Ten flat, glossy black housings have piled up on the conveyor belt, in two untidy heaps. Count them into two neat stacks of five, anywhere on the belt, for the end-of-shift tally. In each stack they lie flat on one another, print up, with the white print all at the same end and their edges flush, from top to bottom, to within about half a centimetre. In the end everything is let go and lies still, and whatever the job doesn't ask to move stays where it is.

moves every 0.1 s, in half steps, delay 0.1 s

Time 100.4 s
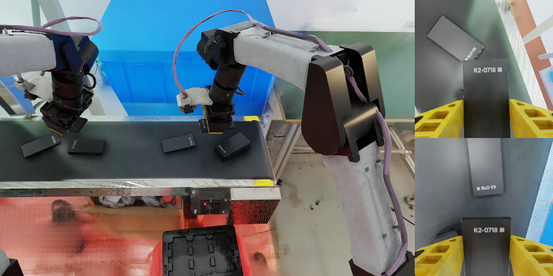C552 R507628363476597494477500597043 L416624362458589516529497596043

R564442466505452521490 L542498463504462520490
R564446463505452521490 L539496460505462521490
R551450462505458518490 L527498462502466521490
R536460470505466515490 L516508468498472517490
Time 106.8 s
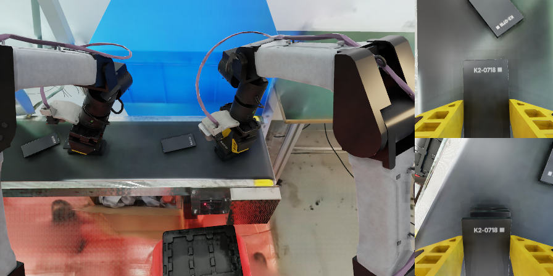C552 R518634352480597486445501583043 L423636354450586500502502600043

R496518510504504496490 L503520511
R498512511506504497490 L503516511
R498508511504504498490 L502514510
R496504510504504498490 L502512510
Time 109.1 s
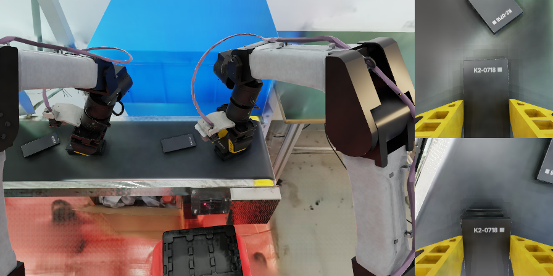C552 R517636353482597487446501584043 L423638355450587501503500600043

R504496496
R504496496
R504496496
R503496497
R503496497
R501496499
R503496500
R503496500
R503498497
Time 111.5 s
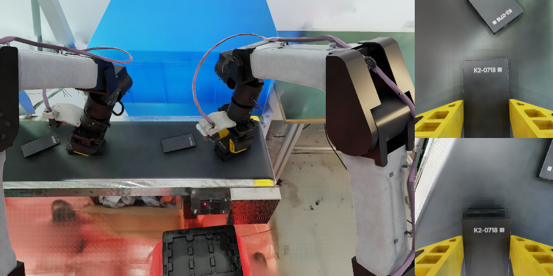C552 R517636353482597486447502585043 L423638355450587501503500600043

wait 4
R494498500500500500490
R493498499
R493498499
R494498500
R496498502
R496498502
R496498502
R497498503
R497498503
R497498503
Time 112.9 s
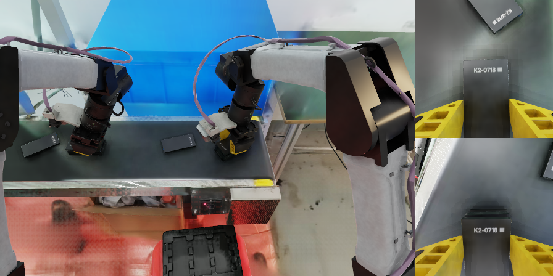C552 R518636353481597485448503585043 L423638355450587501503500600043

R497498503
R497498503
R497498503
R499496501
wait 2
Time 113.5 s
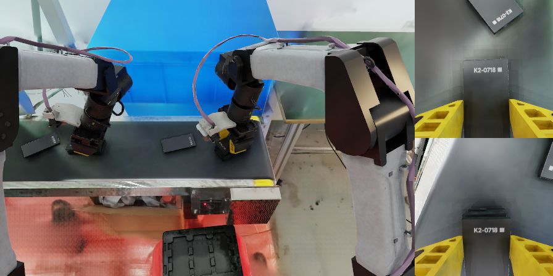C552 R517636353481597486448503585043 L423638355450587501503500600043

hold
R500498497499498499522 L500498500500500500521
R500498497499498499522 L500498500499500501521
R500500497499498499516 L500500500499500501515
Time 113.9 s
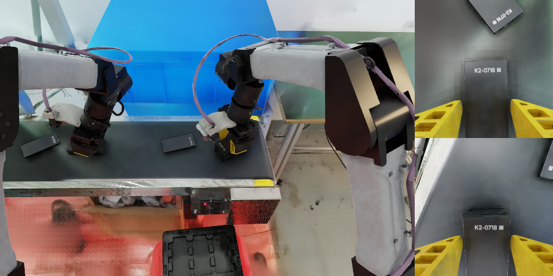C552 R517636353481597486448502585056 L423638355450587501503500600056

R501502496
R501504496
R500502497
R499490499 L499488501
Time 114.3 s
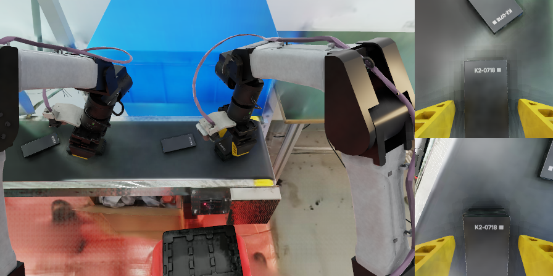C552 R517636353481597485448503585064 L423638355450587501503500600063

R499480499 L499476501
R499458499 L500454503
R501442496 L500436503
R513438504500504500500 L487434502501492499500
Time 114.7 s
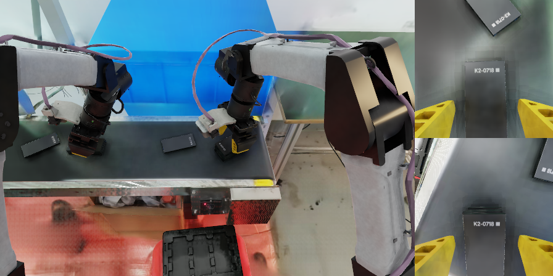C552 R517633354481597485448503585064 L423636356450587500503501600063

R527442509499512501500 L475440501503486494500
R552450520500524503494 L455450502505476491505
R569452534502534504494 L441458505508466488505
R562454533503532506500 L451464506509470490500
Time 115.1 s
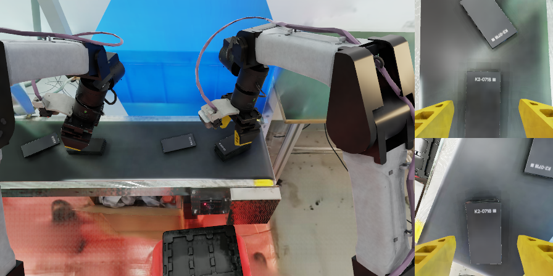C552 R520628356480597484453505588061 L419631357451587496496502600067

R561446534506534505500 L452466508511470488500
R558442534507536507500 L454472506509468487500
R548442530507530507500 L461474505509472487500
R555440532509532508500 L452476505509468487500
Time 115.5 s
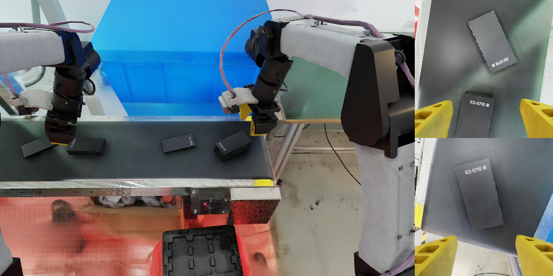C552 R531626362477597487470506595059 L409628358456590492479498598068

R567440534509536508500 L448482501508466486500
R561446526507534507500 L455484502508470488500
R563442526509534505500 L453486501508468488500
R565442524510534507500 L455492496505470488500
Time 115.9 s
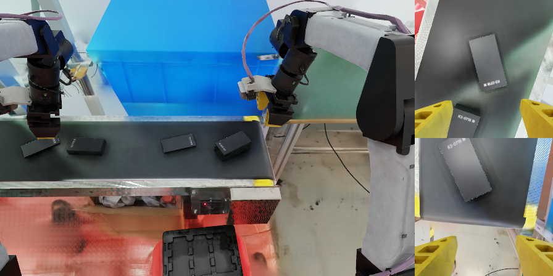C552 R542622367473596492488505599059 L400625359463592490463495593068

R553444519510530507500 L464494497505474488500
R542448514510524507500 L472506498502480489500
R535452513509520505500 L483516498500484489500
R520458508507514504500 L494530503498490487500
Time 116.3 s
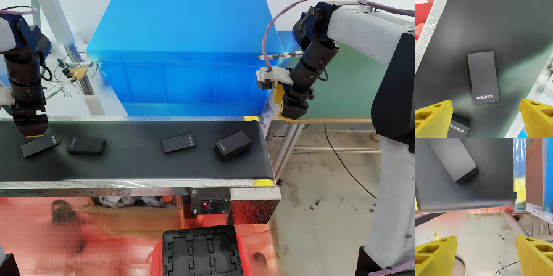C552 R551619370471596497503504600059 L393625358468594489451494587068

R509462505509508502500 L502538504498494487500
R501466501509504502500 L503538506500496489500
R501468501509502502500 L503534508501498490500
R501468501509502502500 L503532506500498492500
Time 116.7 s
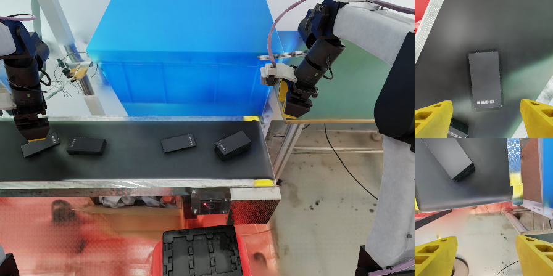C552 R552618370470595498507505600059 L393629358472595486449498586068

R501470501509502502500 L502526504498498493500
R501470501509502502500 L501526501498500493500
R501470501510500501500 L501526501500500494500
R501470501510500501500 L500526503501500493500
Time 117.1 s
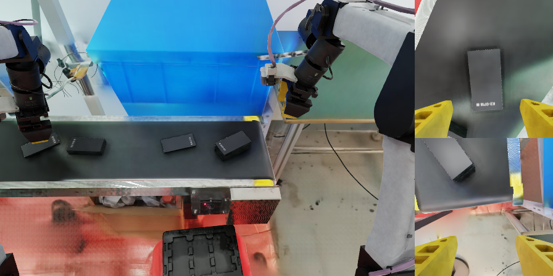C552 R552618370470595497507505600059 L393632358475596485448499585068

R501470501510500501500 L501530501498500493500
R501470501510500501500 L500524503500500494500
R503470503510502501500 L501520501
R501472501507500501500 L501514501
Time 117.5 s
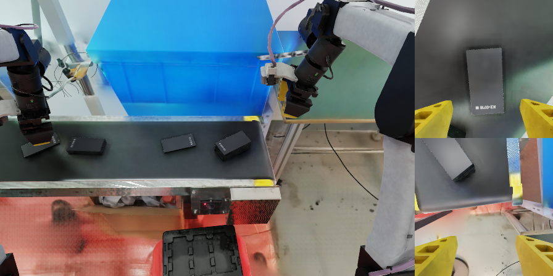C552 R552617370470595498507504600059 L393634359476596485447500585068

R503484500 L500510500
R503496500 L500510500
R501496501 L500510500
R501496501 L500510500
R501496501 L500510500
R501496501 L500510500
R503496503 L500510500
R503496503 L500508500
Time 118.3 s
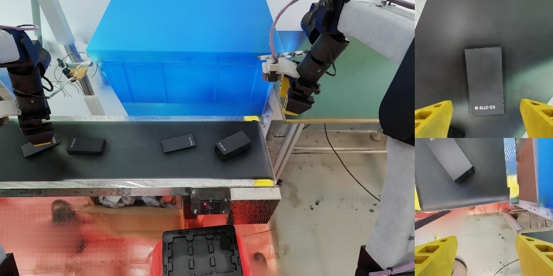C552 R552614370470595500507502600059 L393635359477596486448500585068

R503496503 L501508499
R503498503 L501504499
R501498501
R500498503
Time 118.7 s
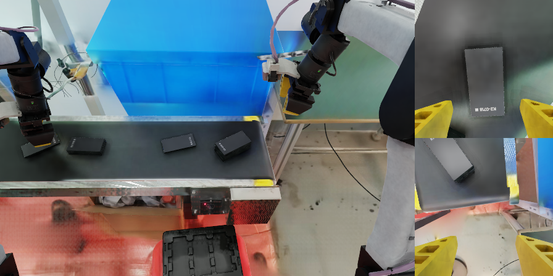C552 R552614370470595500507502600059 L393635359477596485448501585068

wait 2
L499512499500498500500
L496522496501496499500
L496524496
L496524499503494500500
L496520504504494501500
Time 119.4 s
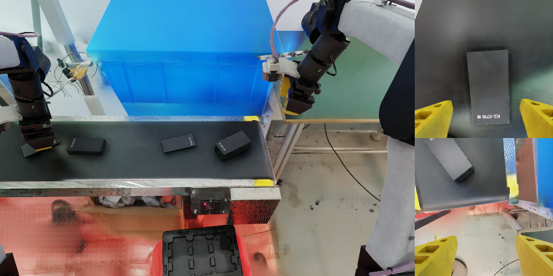C552 R552614370469595500507502600059 L393638357478596484447502585068

L499518507504494501500
L497516506504494501500
L497516506503494500500
L499516504
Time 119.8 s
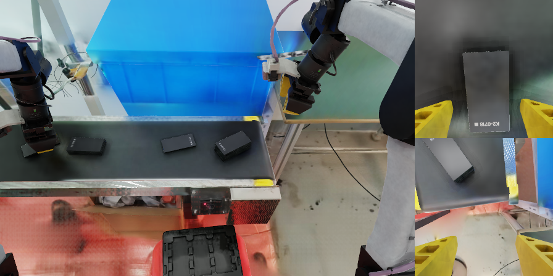C552 R552614370469595501507502600059 L392641358478596485446501584068

L499514504
L500510503
L500504503
hold
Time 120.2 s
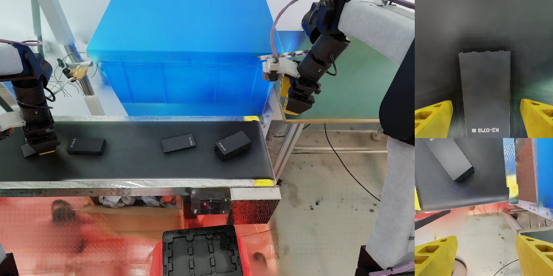C552 R552614370469595501507502600059 L392643358479597485446501584068

hold
L500502500501496501466
L500502500501496501466
L500502500501498501481
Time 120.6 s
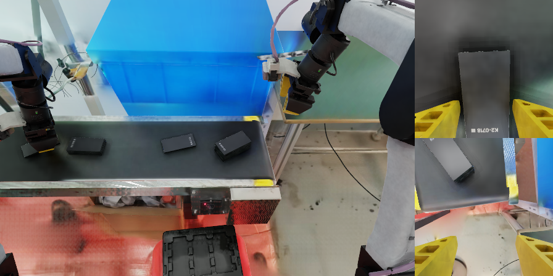C552 R552614370469595501507502600059 L392643358479597486445500584048

L500500500501498501491
L500500500501498501491
L500500500501498501491
L500492500
L499482501
L501460501
L504438501501498499490
L523424499505504486490
L540418498509512473490
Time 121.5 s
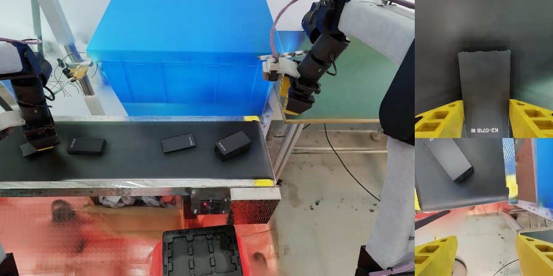C552 R552614370469595501507501600059 L393641358480597485445501583043

L558424490513518463490
L568428491516522455490
L562440492515522460490
L555452491513520465490
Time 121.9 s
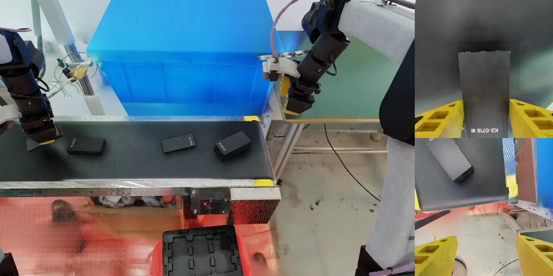C552 R552614370469595501507501600059 L400634358495599491451506587043

L536462493509548476490
L522466493511576483490
L511466500514614488490
L507466498515640489490
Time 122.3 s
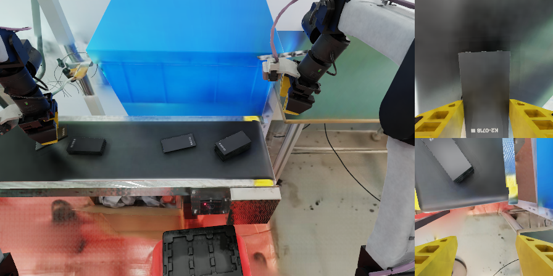C552 R552614370469595501507501600059 L405633357506600492473509596043

L503466500517656491490
L503466500518664492490
L500466500518668492490
L500466500518670492490
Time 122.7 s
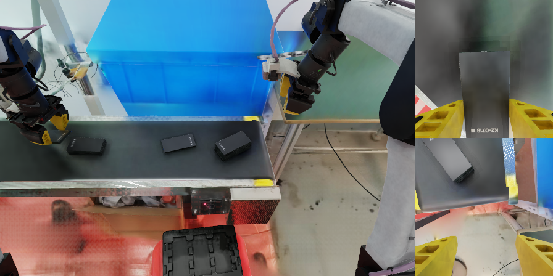C552 R552614370469595501507501600059 L405633357507599493543504590043

L501466501518672492490
L501466501518672492490
L500466503519672491490
L502466504521672492490
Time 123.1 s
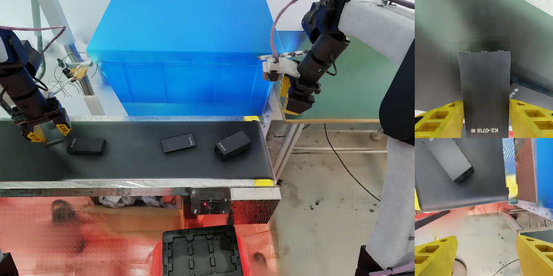C552 R552614370469595501507501600059 L405633356508599492594495532043

L500466506521674492490
L500466506521672492490
L500466506521674492490
L500466506521674492490
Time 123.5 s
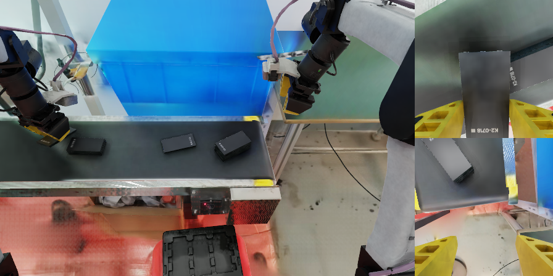C552 R552614370469595501507501600059 L405633355508599492588489454043

L500466506521660492490
L500466506520648493490
L510462504519606491490
L520458502521570486490
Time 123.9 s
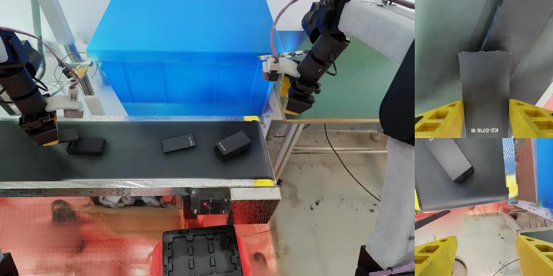C552 R552614370469595501507501600059 L405633356508599492534489406043

L538450500523546475490
L554440503528534466490
L564434507531530460490
L568432508534528457490
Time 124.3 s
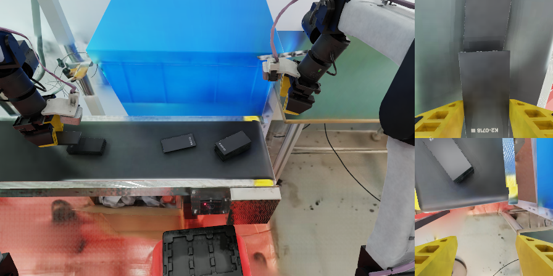C552 R552614370469595501507501600059 L409631354516598494509492401043

L557446512530522465490
L547460511526518472490
L530480514518512484490
L521492516514508491490
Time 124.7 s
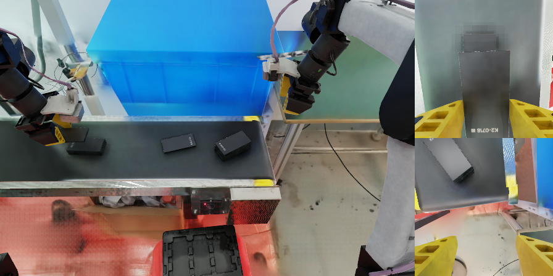C552 R552614370469595501507501600059 L415628353530596499500499400043

L515496516511504497490
L513502515510504498490
L510504512507502498490
L509504511506502500490
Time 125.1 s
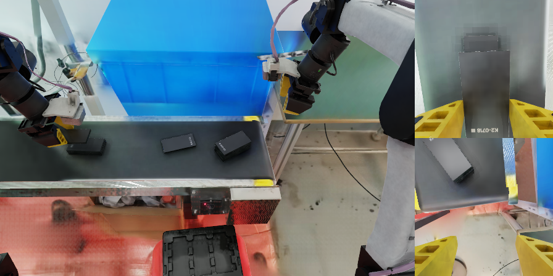C552 R552614370469595501507501600059 L415629353530595500499501400043

L509508511
L509512508503502500490
L509512508
L509506508
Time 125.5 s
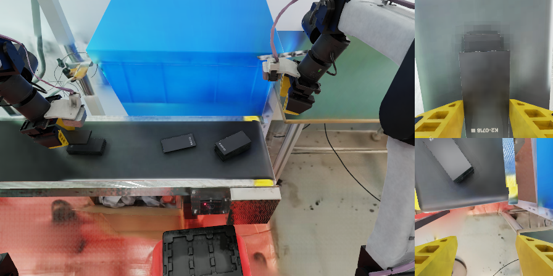C552 R552614370469595501507501600059 L415631354530596501499501400043

L509500508
L510496509
L510496507
L510496507
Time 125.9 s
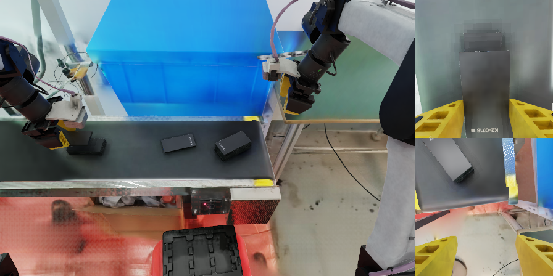C552 R552614370469595501507501600059 L415632354529596501498502400043

L507496507
L507496504
L507496504
L507496504
L507496504
L507496504
L507496504
L504496504
L503496503
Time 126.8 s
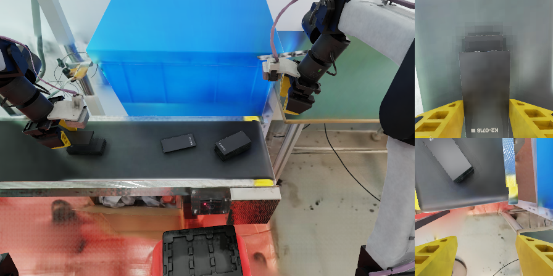C552 R552614370469595501507501600059 L416632354529596501498502400043

L503496503
L503496503
L502496504
L503496503
L503496503
L501496501
L503496503
L503496503
L503496503
L511502502500500500490
L519508503
L523512502499502501490
L516510501
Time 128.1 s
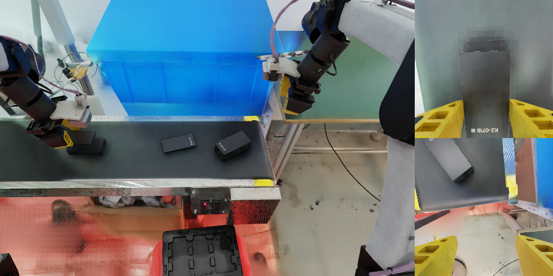C552 R552614370469595501507501600059 L418632355529596501497502400043

L508514500
L506516500497500500490
L506520500
L504516498
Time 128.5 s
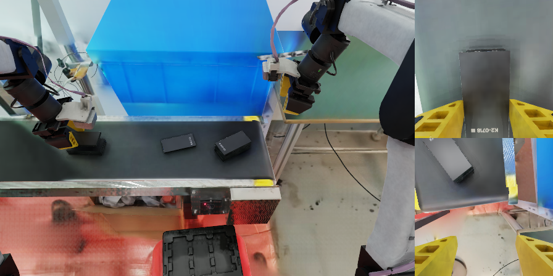C552 R552614370469595501507501600059 L420634355529596501496502400043

L504516498
L501516499499500501490
L500514500
L500510500
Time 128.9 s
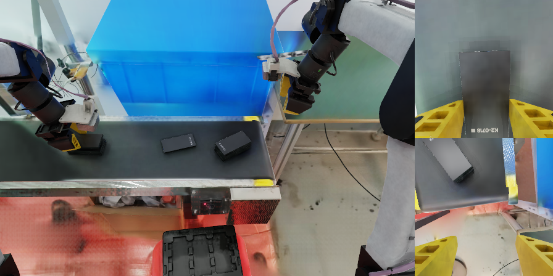C552 R552614370469595501507501600059 L421636355529596500496501400043

L499508499
L499506499
L497506497
L497504497
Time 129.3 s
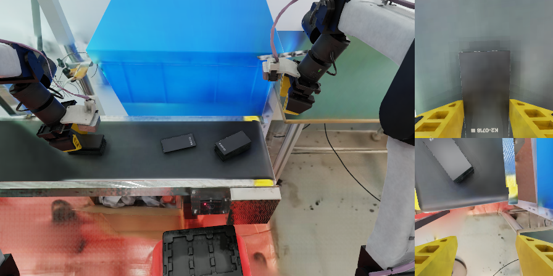C552 R552614370469595501507501600059 L421637355529596500496501400043

L497504497
L497504497
L497504497
L497504497
L497504497
L497504497
L499504499
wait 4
L499500499499500501521
L499500499499500501521
L500500500500500500515
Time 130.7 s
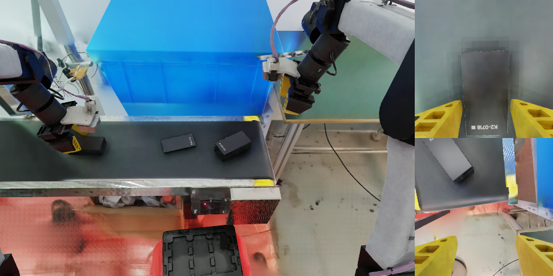C552 R552614370469595501507501600059 L421637355528596499496501400056

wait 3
L500488500
L500476500
L501454501
L501430501
L519428512500496503500
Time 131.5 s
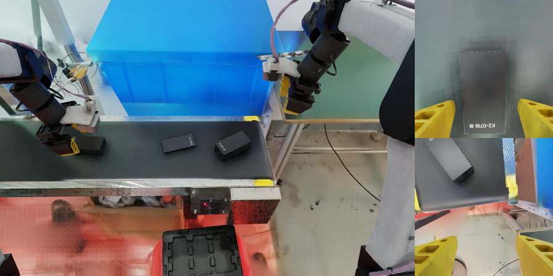C552 R552614370469595501507501600059 L421636355528596498496499400063

L537434513497494506500
L563448514496490510505
L577460516495486512505
L573474518495484512500
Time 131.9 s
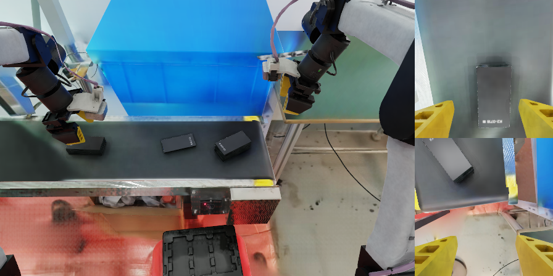C552 R552614371469595501507501600059 L428629358526597498497499400067

L572480517496480513500
L570488515495478514500
L573490512495476514500
L577488514499476513500
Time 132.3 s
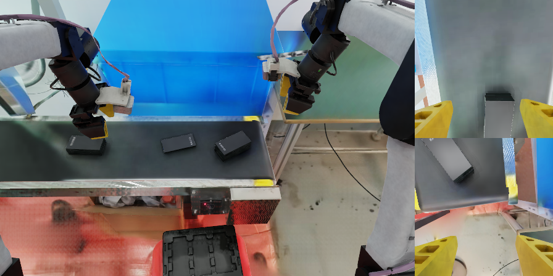C552 R552614371469595501507501600059 L442627360520598498502497400068

L577486511500476511500
L577486508502476513500
L551488509502480510500
L553488505503480508500
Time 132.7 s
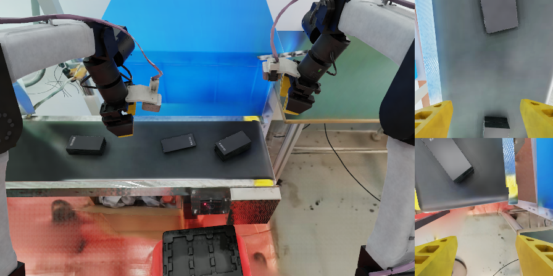C552 R552614371469595501507501600059 L456626361515599499510498400068

L557488500503480508500
L571486503506478508500
L560486503506482508500
L565486497507482507500
